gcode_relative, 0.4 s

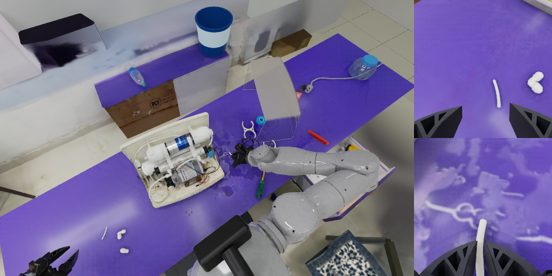R 344 -319 17, 56 13 -81, 22 -98 0, 7. L 341 476 142, 43 -55 -72, -78 -63 2, 49. Camera 82 29 1018, 39 -25 -89, -55 -84 0

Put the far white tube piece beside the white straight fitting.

T1 G91 G1 X-41.5 Y55.1 Z48.9 A0.3 B7.8 C15.8 S0.0
T2 G91 G1 X0.0 Y0.0 Z0.0 A0.0 B0.0 C0.0 S49.6
